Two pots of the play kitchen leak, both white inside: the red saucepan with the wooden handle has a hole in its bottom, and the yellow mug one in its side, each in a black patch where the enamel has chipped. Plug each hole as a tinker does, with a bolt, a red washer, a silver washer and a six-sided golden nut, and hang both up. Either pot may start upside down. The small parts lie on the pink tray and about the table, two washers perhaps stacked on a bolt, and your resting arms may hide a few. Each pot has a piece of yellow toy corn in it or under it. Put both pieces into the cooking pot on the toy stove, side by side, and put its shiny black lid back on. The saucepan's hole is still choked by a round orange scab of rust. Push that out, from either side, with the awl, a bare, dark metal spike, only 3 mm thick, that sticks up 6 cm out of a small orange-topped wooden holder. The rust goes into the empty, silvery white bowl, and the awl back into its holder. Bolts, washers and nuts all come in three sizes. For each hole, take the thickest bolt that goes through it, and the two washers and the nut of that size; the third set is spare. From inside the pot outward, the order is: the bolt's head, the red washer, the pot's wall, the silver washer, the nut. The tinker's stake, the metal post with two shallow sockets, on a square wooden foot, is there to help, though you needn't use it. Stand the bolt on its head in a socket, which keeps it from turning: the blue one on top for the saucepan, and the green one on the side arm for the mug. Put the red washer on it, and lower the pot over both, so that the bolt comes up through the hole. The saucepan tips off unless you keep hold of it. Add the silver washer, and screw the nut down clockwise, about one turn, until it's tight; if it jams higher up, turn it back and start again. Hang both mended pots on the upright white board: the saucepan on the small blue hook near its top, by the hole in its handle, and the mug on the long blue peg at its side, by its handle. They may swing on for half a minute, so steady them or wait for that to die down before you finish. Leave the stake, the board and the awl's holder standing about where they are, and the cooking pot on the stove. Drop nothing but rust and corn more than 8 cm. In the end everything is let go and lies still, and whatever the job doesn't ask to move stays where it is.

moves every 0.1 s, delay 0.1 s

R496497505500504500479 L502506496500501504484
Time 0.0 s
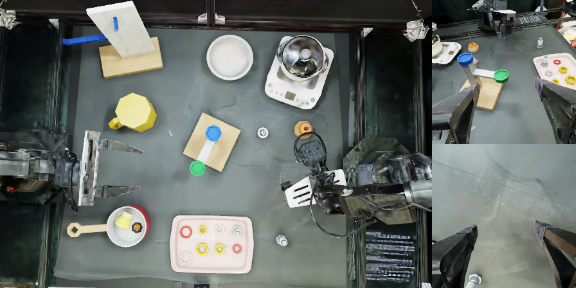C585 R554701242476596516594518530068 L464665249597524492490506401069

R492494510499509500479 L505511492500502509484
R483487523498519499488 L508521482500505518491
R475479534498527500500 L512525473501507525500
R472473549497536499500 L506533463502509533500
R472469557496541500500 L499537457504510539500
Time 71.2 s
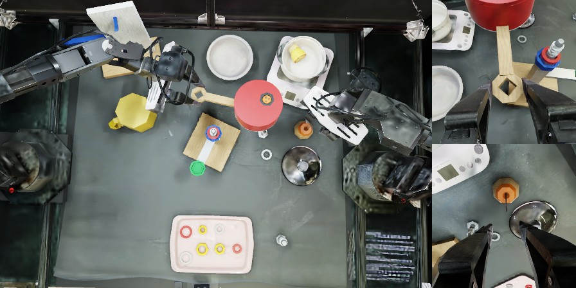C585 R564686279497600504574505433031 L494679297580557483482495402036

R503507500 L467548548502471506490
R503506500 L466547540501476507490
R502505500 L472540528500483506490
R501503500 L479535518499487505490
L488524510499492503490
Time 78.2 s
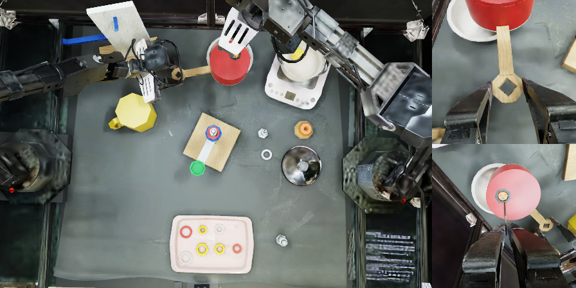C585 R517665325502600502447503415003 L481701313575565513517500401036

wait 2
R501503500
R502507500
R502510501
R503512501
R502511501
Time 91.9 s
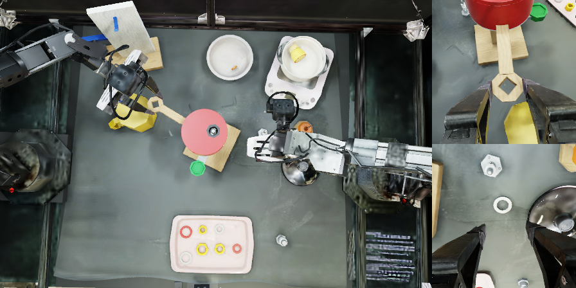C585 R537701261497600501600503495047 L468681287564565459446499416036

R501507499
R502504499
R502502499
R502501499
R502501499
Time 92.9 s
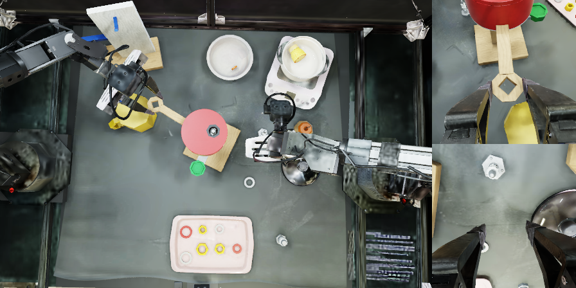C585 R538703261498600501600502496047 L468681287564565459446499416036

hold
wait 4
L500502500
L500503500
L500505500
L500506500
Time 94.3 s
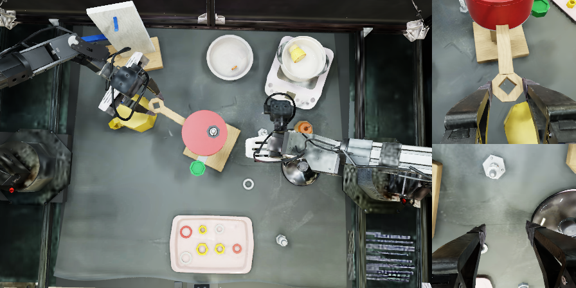C585 R537702261497600501600503496047 L468684287564565458446499416036

L500507500
L499507500
L499507500
L500506500
L499507500
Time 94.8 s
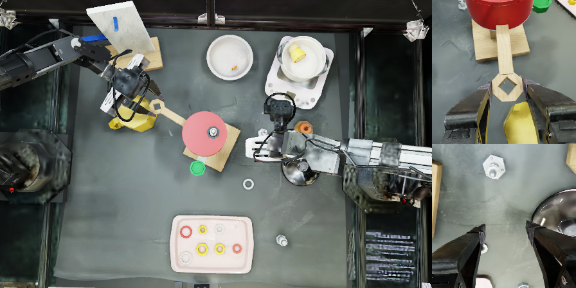C585 R537702261497600501600503496047 L468687287564565458446499416036

L499507500
L500506501
L499506501
L500500500
L500500500
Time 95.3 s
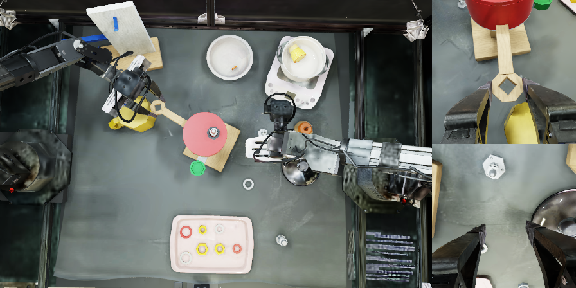C585 R537702261497600501600503496047 L468688287564564458446499416036

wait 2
R497498495500498500500
R492495491500496500500
R482489479500492501500
R472483470501488501500
R470483461500486501500
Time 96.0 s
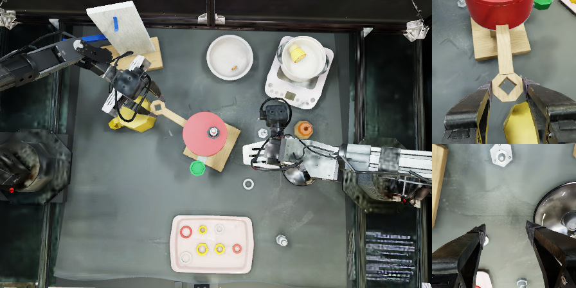C585 R533699254497600501600503506047 L468689287564565458447498415036

R470484457500485501500
R477493465500489501500
R482502473500492501500
R489512486500496500500
R492517495
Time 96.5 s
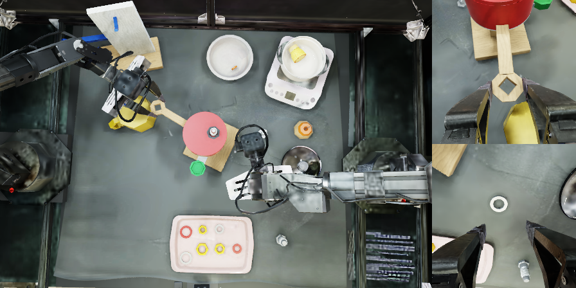C585 R526698239498600501597502523047 L468689287564565458447498416036

R494515499
R496511500
R498507500
R499505501
R500504501
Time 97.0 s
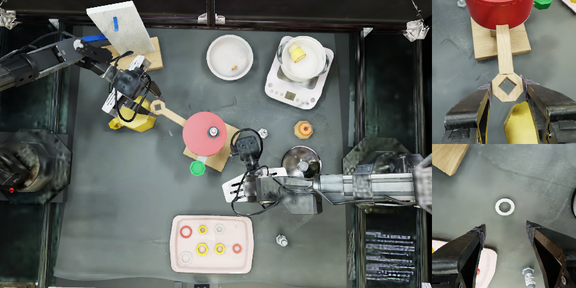C585 R524702239497600500597503523047 L468688287564565458446498416036

R500504501
R499502501
R500502501
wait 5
R500505500
R499509500
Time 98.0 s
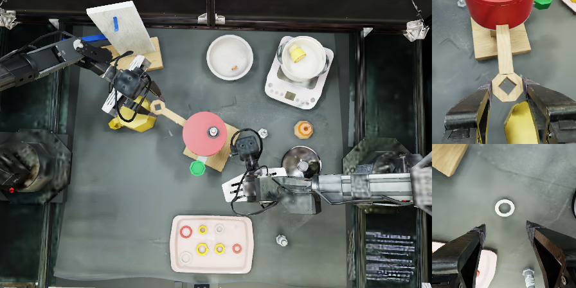C585 R524703239497600501597503523047 L468688287564565458446499416036

R500518500
R501524500
R501523500
R501519500
R501513501
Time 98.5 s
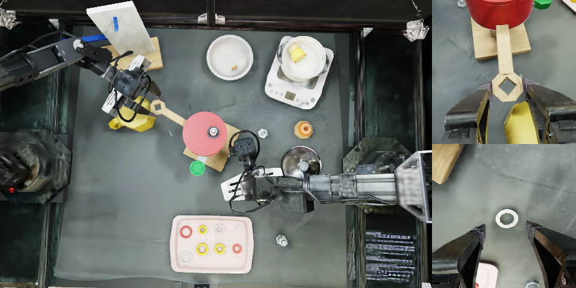C585 R524711239497600501597503523047 L468688287564565458446499416036

R501509500
R501504500
R502502501
R502501501
R502502501
R502501501
R502501501
R501501501
R502501500
R502501501
R502501501
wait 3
R502501500
hold
R502501500
R501501501500500500460
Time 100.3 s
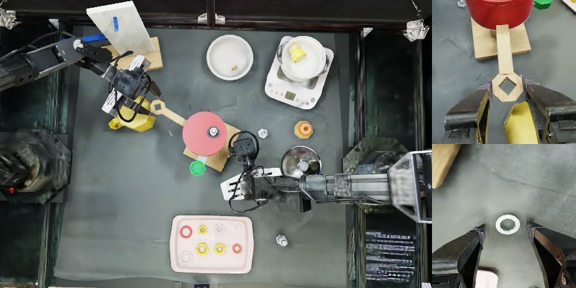C585 R524713239497600501597503523047 L468688287564565458446499416036

R502501501500500500460
R501501501500500500467
R501501500500500500475
R500501501500500500475
R501501500500500500475
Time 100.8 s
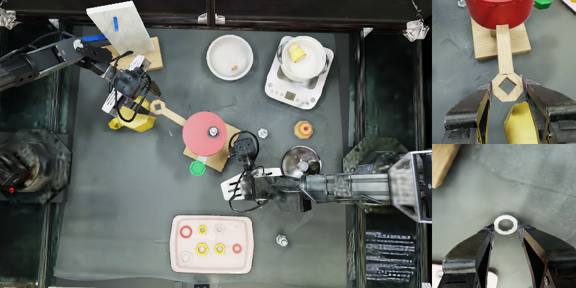C585 R524713239497600501597503523026 L468688287564565459446499416036

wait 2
R501497501
R500493501
R499480501500501500490
R498468501
R489450504500508500490
R482439506500513499490
R477431512501522496490
R474427516502528494490
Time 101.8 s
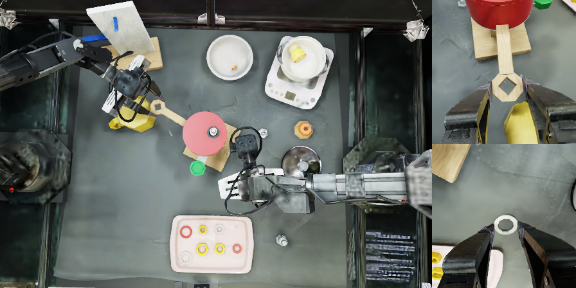C585 R521695241503600501600497507026 L468688287564565459446499416036

R475427521502532494490
R476429524503534494490
R475436531502534497490
R473440536503532501490
R471449543502530506490
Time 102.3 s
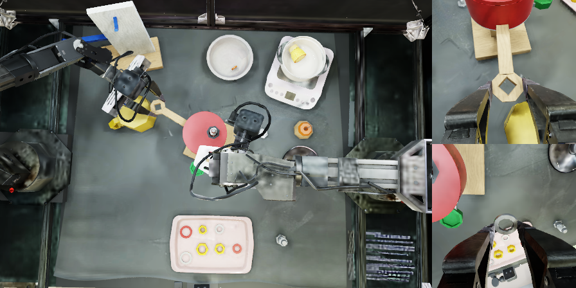C585 R510667254511599502589491456026 L468688287564565459447499416036

R469456547502528509490
R474469543502523510490
R481480537502519509490
R488493523502511506490
R492501514501506504490
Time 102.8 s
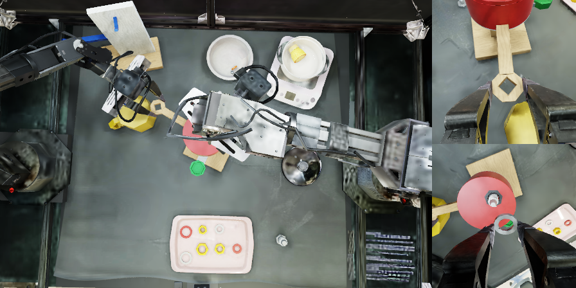C585 R501657271501600503570501428026 L468688287564565459447499416036

R496504506501503503490
R499504502
R501502503
R501496502
R502495502
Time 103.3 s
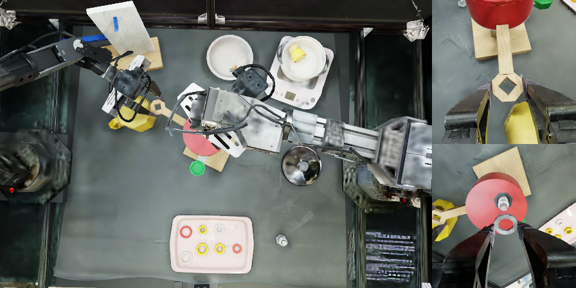C585 R500660272499600503568503427026 L468688287564565459447499415036

R502495502
R502493501
R502493502
R501494501
R501494501
R501496501
R500497501
hold
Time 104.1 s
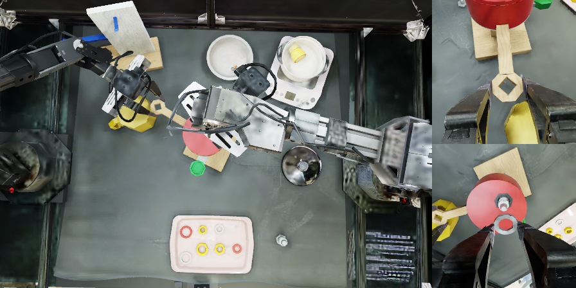C585 R500659273499600503568503427026 L468688287564565459447499415036

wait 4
R500503501
R499506501
R501514502
R502521502
R502521502
R502518501
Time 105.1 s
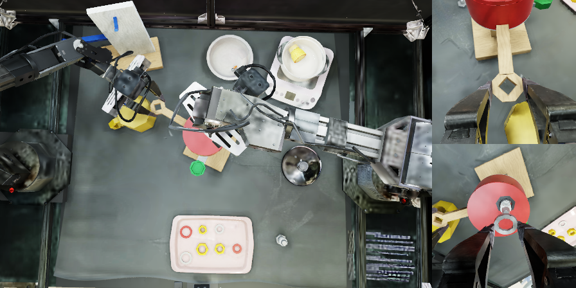C585 R500663274498600504568504426026 L468688287564565459447499415036

R502514499
R502511500
R503508500
R502506499
R502504499
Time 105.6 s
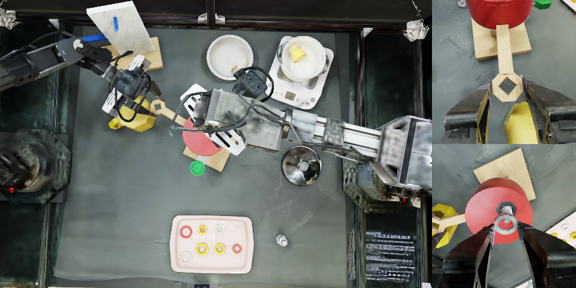C585 R500666274498600504567504426026 L468688287564565459447499415036

R502504499
R502503499
R502504499
R502503500
R501502500
hold
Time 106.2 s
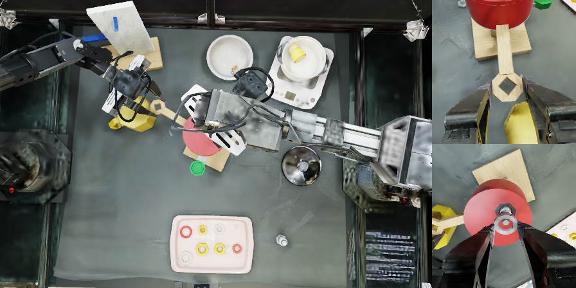C585 R500667273499600503568504427026 L468688287564565459447499415036

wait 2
R500502500
R500503499
R500504499
R499505500
R500504500
R500505500
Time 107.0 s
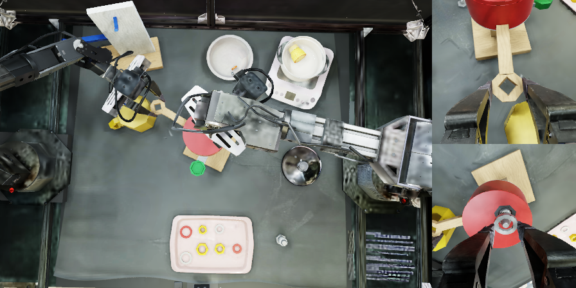C585 R500668273499600503568504427026 L468688287564565459447499415036

R500505500
R500504500
R499505499
R500505500
R500505500
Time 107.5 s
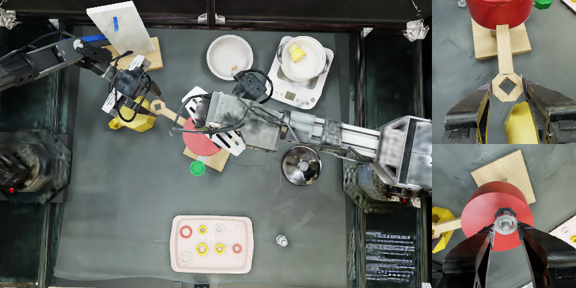C585 R501670273498600503568504427026 L468688287564565459447499416036

R500505500
R500505500
R500506500
R500504500
R500505500
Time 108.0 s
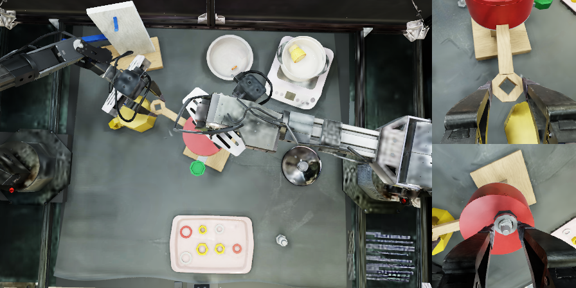C585 R501671273498600503568504427026 L468688287564565459447499416036

R500505500
R500506499
R499504499
R500504500
R500506500
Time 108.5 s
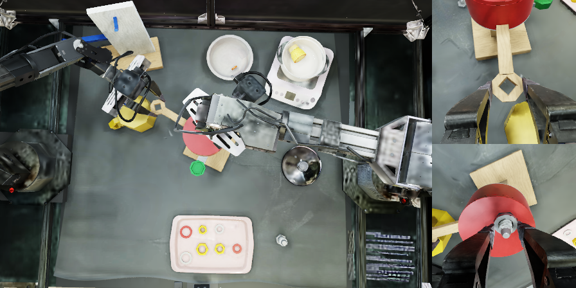C585 R501673273498600504568504427026 L468688287564565459447499416036

R500507500
R500505500
R500506500
R500500500
R500500500
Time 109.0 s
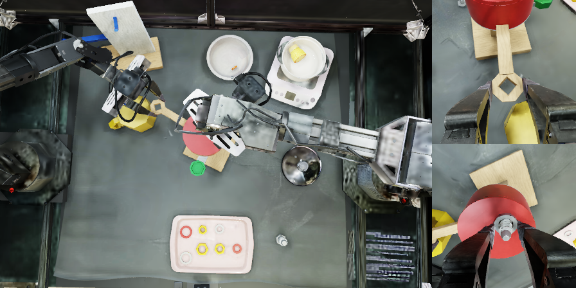C585 R501674273498600504568504427026 L468689287564565459446499416036

hold
hold
R499500499500500500520
R499500500500500500520
R499500500500500501516
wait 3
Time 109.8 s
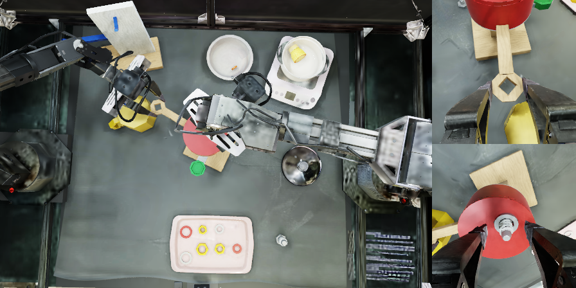C585 R501673273498600504568504427044 L468688287564565459447499415036

hold
hold
hold
R501496500
R501490500
R500480497500497499500
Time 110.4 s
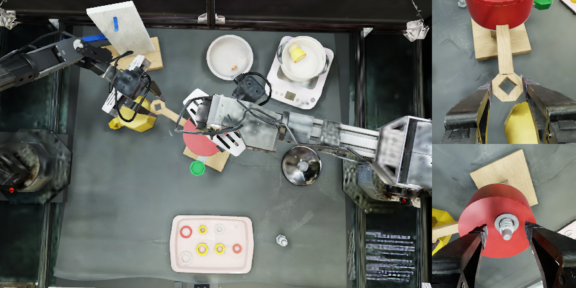C585 R501673273498600503568504427044 L468688287564565459447499415036

R498471495501494500500
R497473486501486500500
R497476478501479501500
R497488466500469501500
R498497461501463500500
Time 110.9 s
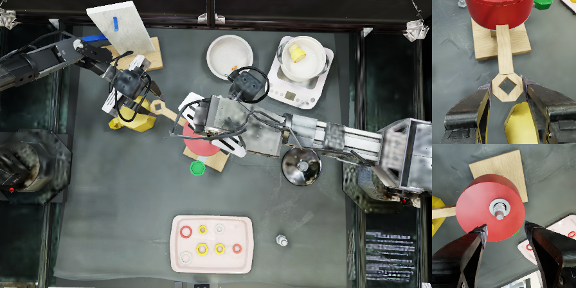C585 R500665268499600503584503446044 L468688287564565459447499415036

R499504458501460500500
R502508456501459499500
R503509457501459499500
R505510458501459499500
R504512459500459499500
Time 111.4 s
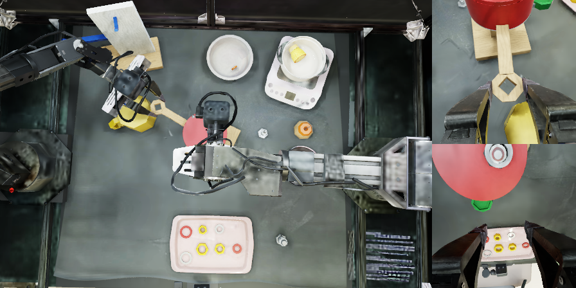C585 R501669249499600503600501507044 L468688287564565459447499415036

R502513458500459499500
R500515455500459500500
R498519453500459499500
R498523451500459499500
R499525451500459499500
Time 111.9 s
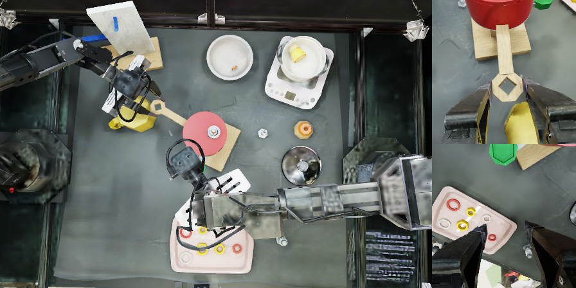C585 R501674229497600501574501567044 L468688287564565459447499415036

R500525450499459499500
R501527451499459499500
R504526450499460499500
R505525450499459499500
R508527452500462499500
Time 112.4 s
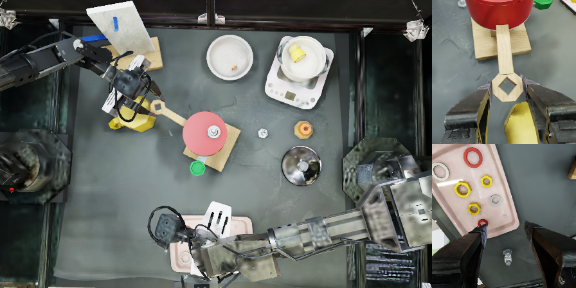C585 R502684208498600498519502598044 L468688287564565459447499415036

R509527454500464499500
R507528464499473500500
R506531472500480500500
R504530485500489499500
R504528490500494499500
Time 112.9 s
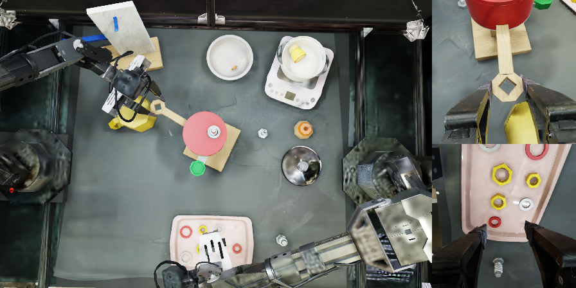C585 R505695195499600497479502598044 L468688287564565459447499415036

R502522494
R502517496
R502510495
R502507495
R502506496
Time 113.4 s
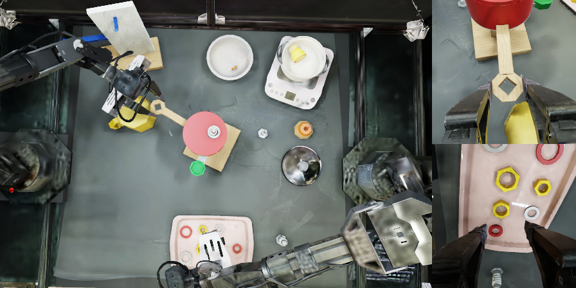C585 R505700195499600497478502597044 L468688287564565459447499415036

R503504496
R503505495
R502504496
R501501498
hold
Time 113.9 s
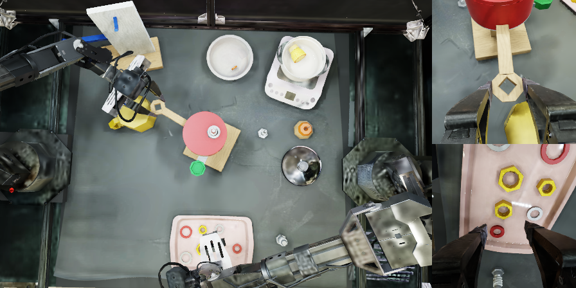C585 R506701194499600498477502597044 L468688287564565459447499415036

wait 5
R500504499
R500509499
R501518499
R501524500
R502523500
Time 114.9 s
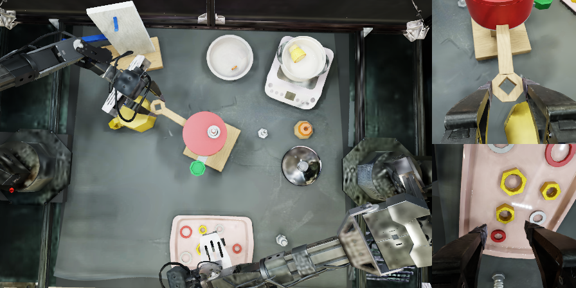C585 R506706193499600497476502597044 L468688287564565459447499415036

R501520501
R501514500
R501510500
R501506501
R501503501
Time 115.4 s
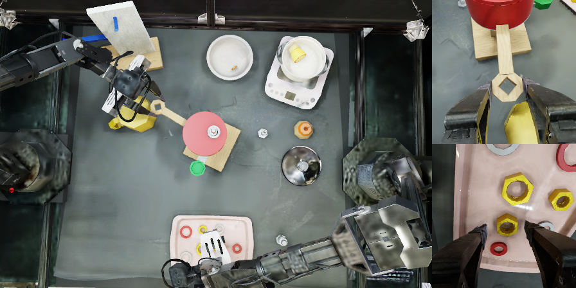C585 R506711193499600497476502597044 L468688287564565459447499416036

R501502501
hold
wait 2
R501500501500501500460
R500500501500501500460
R500500501500501500471
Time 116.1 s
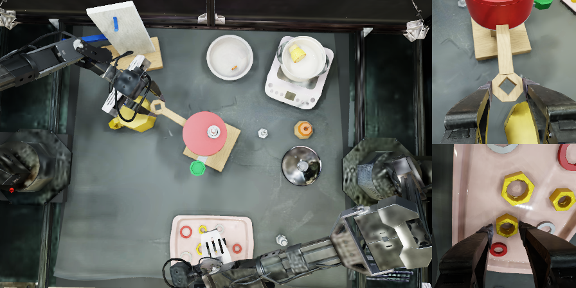C585 R507712193499600497476502597025 L468688287564565459447499416036

R500500501500500500477
R499500500500500500477
R499500499500500500477
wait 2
R500497501
R499492499
R498480500
R496468500499498501490
R491455507499492502490
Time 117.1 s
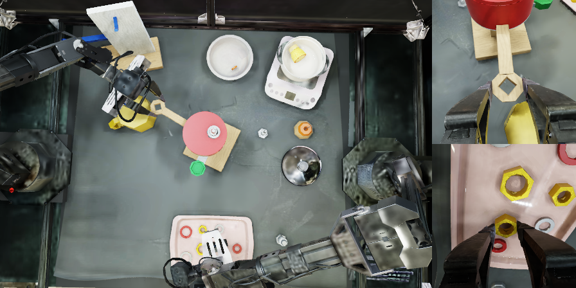C585 R508709194502600499476502597025 L468688287564565459447499416036

R487446515498485503490
R481447528498476503490
R477451539498470503490
R476456548499466502490
R477458551499464502490
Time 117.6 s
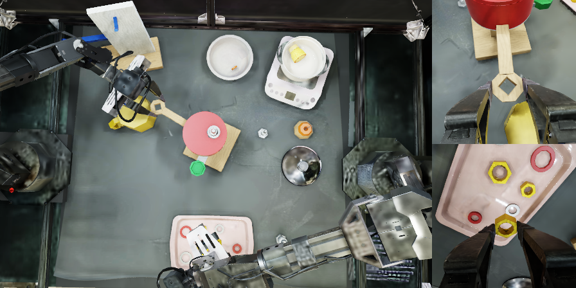C585 R503692205504600499439503579025 L468688287564565459447499416036

R480458552498462503490
R482458553498462503490
R486458552498462503490
R489458553499462503490
R492458552499462503490
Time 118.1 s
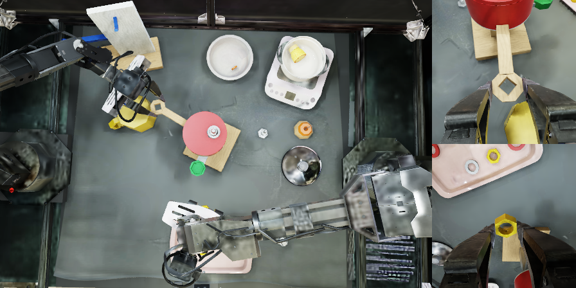C585 R498679229505600500404505526025 L468688287564565459447499416036

R495459552499462502490
R498460553499462502490
R501460552499461502490
R505460551499461503490
R507460550499462503490
